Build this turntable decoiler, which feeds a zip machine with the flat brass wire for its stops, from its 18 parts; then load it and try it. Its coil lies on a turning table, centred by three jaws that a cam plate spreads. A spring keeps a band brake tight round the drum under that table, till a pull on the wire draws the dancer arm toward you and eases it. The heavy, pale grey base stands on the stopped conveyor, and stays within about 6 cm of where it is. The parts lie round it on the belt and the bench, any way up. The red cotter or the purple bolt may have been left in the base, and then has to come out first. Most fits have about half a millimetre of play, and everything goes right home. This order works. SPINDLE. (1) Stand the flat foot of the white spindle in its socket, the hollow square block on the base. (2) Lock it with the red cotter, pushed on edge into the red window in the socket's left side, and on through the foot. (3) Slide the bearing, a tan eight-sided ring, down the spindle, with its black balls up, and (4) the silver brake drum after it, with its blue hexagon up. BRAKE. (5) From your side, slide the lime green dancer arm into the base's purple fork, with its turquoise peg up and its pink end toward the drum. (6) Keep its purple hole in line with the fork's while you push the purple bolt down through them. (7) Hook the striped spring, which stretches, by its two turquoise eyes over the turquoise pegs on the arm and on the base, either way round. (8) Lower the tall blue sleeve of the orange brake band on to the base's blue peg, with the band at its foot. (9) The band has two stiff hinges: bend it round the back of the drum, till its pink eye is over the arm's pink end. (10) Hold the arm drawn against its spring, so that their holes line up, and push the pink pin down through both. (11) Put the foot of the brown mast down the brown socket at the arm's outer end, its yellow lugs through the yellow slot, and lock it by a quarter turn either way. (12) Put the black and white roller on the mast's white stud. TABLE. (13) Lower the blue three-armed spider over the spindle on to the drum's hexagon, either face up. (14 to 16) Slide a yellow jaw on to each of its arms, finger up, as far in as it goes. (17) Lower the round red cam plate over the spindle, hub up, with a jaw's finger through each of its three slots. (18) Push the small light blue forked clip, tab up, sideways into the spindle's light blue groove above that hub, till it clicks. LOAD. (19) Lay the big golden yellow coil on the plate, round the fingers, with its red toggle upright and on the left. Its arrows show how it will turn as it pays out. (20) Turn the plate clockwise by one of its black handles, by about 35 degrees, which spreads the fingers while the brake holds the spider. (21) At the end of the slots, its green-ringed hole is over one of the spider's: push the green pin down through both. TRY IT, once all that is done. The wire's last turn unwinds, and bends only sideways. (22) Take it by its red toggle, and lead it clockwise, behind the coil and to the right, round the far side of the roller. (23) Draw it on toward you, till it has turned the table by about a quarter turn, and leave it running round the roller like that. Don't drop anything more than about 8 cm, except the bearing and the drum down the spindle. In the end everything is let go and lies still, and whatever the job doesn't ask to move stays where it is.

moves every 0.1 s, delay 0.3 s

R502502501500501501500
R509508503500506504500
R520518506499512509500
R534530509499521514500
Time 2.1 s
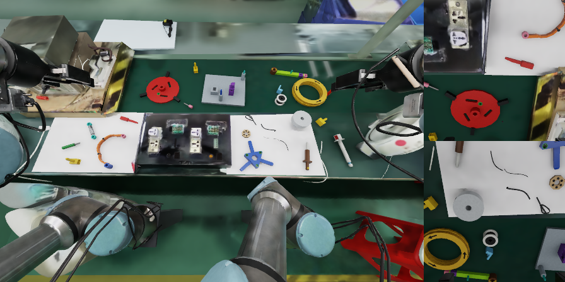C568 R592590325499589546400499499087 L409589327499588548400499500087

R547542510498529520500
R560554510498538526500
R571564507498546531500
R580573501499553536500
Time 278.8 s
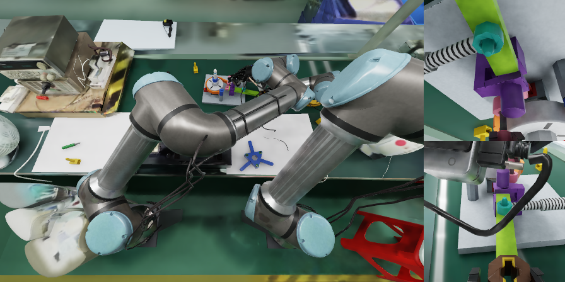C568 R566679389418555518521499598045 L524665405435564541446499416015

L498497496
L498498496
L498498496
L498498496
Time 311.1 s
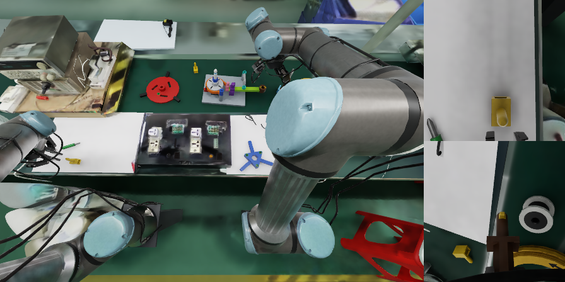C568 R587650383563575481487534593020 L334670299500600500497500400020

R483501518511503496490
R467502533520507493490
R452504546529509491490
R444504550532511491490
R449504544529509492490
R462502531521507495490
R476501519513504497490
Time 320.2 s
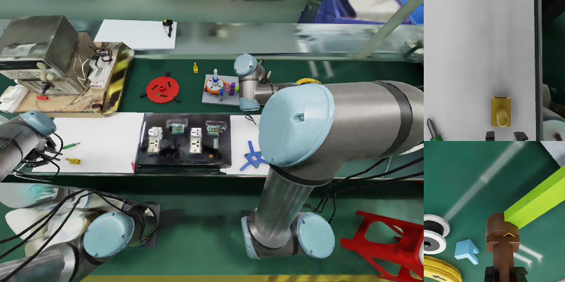C568 R569665400550573547432500573020 L334670299500600500497500400020

R500500499500467499490
R500500499500467500490
R500500499500466500490
R500500499500467500490
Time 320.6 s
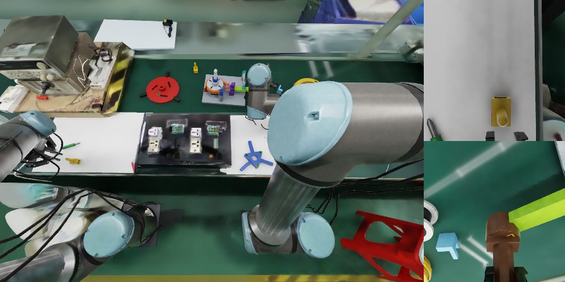C568 R569665400535572560414499552020 L334670299500600500497500400020

R500500498501467500490
R500500498501471500490
R500500498501474500490
R500500498500482500490
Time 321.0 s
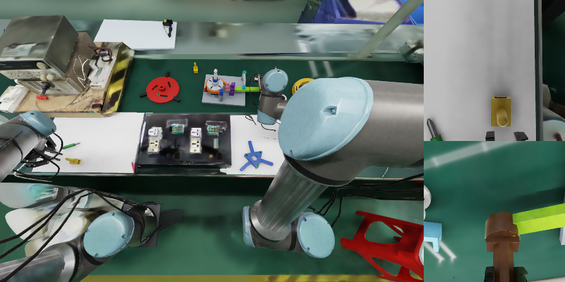C568 R569665400517572567403499526020 L334670299500600500497500400020

R500500499500488499490
R500500499500494499490
R500500499500497500490
hold
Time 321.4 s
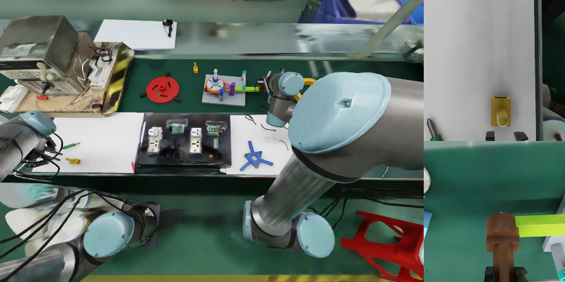C568 R569665399502571570400499504020 L334670299500600500497500400020

hold
hold
hold
R500500499500500500514
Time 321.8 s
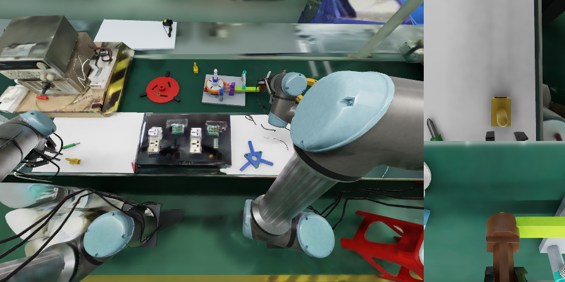C568 R569665399500571570400499500020 L334670299500600500497500400020

R500500499499500500508
R500500499499500500508
R500500499499500500508
R500500500500500500506
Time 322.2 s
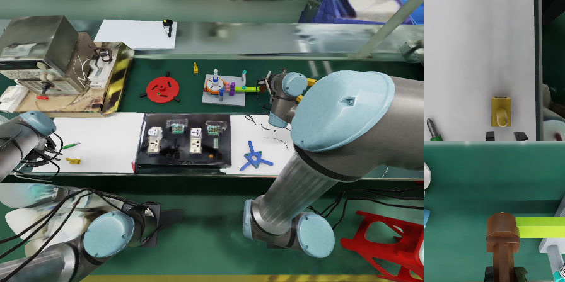C568 R569665399500571570400499500020 L334670299500600500497500400020

hold
R500498501
R500498501
hold
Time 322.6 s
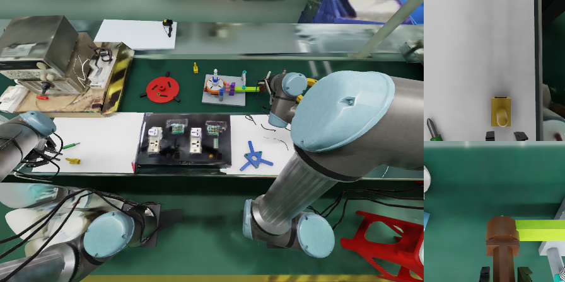C568 R569665399499572570400499500028 L334670299500600500497500400020

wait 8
R500496496
R500491491
R500488487
R500487485
R500486483
